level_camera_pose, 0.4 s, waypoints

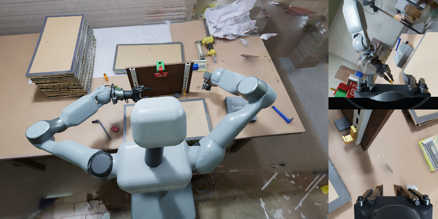R 285 1131 796, -7 91 41, 38 -35 85, 27. L -83 953 616, 97 20 13, -11 87 -49, 65. Camera 1215, -1 88 47, 100 1 0
R571783449493591541538465585027 L479738404597520513489587451065

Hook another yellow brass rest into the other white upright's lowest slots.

R588785455505595532495469595028
